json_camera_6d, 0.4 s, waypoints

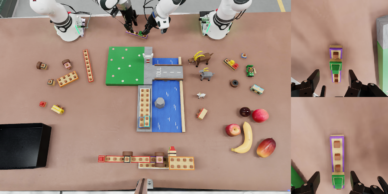R -79 -477 1206, 26 41 88, 35 -88 31, 62. L -5 -459 1188, -45 13 89, -34 89 -30, 60. Camera 1047, -2 -33 -94
{"right": {"position": [-0.079, -0.477, 1.206], "rotation": [-0.899, -0.231, 0.372, 0.354, -0.884, 0.306], "gripper": 0.062}, "left": {"position": [-0.005, -0.459, 1.188], "rotation": [0.828, 0.431, 0.358, -0.337, 0.894, -0.297], "gripper": 0.060}}

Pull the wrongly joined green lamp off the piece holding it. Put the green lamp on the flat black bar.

{"right": {"position": [-0.076, -0.478, 1.211], "rotation": [-0.901, -0.227, 0.369, 0.349, -0.886, 0.305], "gripper": 0.062}, "left": {"position": [-0.012, -0.458, 1.192], "rotation": [0.818, 0.450, 0.357, -0.353, 0.884, -0.306], "gripper": 0.059}}
